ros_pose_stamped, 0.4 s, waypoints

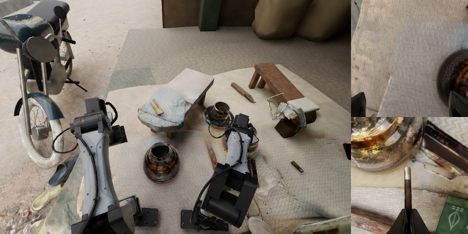R 273 -310 140, 23 -34 -91, -88 -46 -5, 6. L 220 247 266, 37 20 -91, 40 -91 -3, 79. Camera -120 -28 802, 67 3 -74, 5 -100 1
right_pose: {position: {x: 0.2730, y: -0.3097, z: 0.1403}, orientation: {x: 0.833, y: -0.510, z: 0.194, w: 0.088}}
right_gripper: {position: 0.0063}
left_pose: {position: {x: 0.2197, y: 0.2475, z: 0.2657}, orientation: {x: -0.956, y: -0.199, z: -0.207, w: 0.059}}
left_gripper: {position: 0.0792}

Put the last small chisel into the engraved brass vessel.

right_pose: {position: {x: 0.2673, y: -0.1627, z: 0.1857}, orientation: {x: 0.829, y: -0.549, z: 0.100, w: 0.036}}
right_gripper: {position: 0.0003}
left_pose: {position: {x: 0.2196, y: 0.2475, z: 0.2657}, orientation: {x: -0.956, y: -0.198, z: -0.206, w: 0.059}}
left_gripper: {position: 0.0798}
